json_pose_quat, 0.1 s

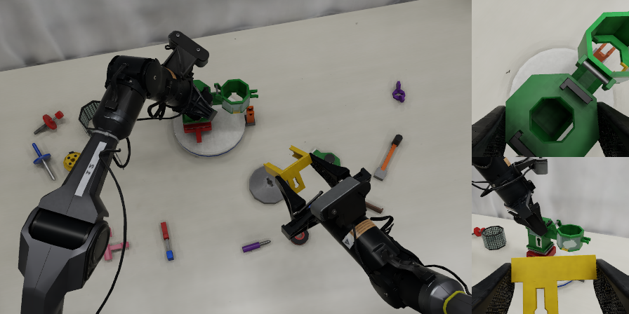R 307 -134 212, 87 47 -17, 48 -88 -1, 60. L 522 23 133, 33 -34 -88, -72 -70 0, 67. Camera -6 9 986, 42 -5 -91, -13 -99 0
{"right": {"position": [0.307, -0.134, 0.212], "rotation": [0.160, -0.742, -0.186, -0.623], "gripper": 0.060}, "left": {"position": [0.522, 0.023, 0.133], "rotation": [0.097, 0.893, -0.376, 0.227], "gripper": 0.067}}

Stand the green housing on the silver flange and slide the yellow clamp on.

{"right": {"position": [0.307, -0.133, 0.212], "gripper": 0.019}, "left": {"position": [0.523, 0.022, 0.140], "rotation": [0.101, 0.891, -0.374, 0.237], "gripper": 0.026}}
